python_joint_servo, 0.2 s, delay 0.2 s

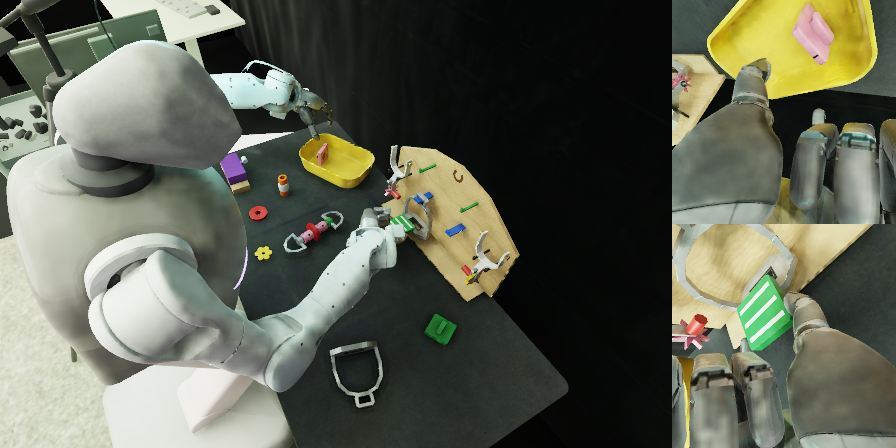R joints 34 -10 66 74 103 -39 25, 585 -52 73, 94 0 -35, -1 -100 -1, 57, tips -56 -63 202, -54 -134 201, -27 -79 96, -7 -82 91, 12 -87 82. L joints 67 -59 23 76 -87 17 -27, 574 371 134, 10 -17 -98, 82 57 -1, 72, tips -60 54 197, -60 140 197, -26 79 97, -7 82 92, 11 86 82. Camera 86 -554 926, 32 54 -78, 86 -51 0
right.servo_j([0.590, -0.167, 1.148, 1.291, 1.806, -0.684, 0.431])
right.gripper.move(0.057)
right.move_thumb(-0.056, -0.063, 0.202)
right.move_index(-0.054, -0.134, 0.201)
right.move_middle(-0.027, -0.079, 0.096)
right.move_ring(-0.007, -0.082, 0.091)
right.move_little(0.012, -0.087, 0.082)
left.servo_j([1.161, -1.022, 0.408, 1.321, -1.516, 0.298, -0.472])
left.gripper.move(0.072)
left.move_thumb(-0.060, 0.054, 0.197)
left.move_index(-0.060, 0.140, 0.197)
left.move_middle(-0.026, 0.079, 0.097)
left.move_ring(-0.007, 0.082, 0.092)
left.move_little(0.011, 0.086, 0.082)

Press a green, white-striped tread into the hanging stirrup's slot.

right.servo_j([0.670, -0.153, 1.133, 1.155, 1.771, -0.708, 0.339])
right.gripper.move(0.014)
left.gripper.move(0.075)
left.move_index(-0.060, 0.140, 0.198)
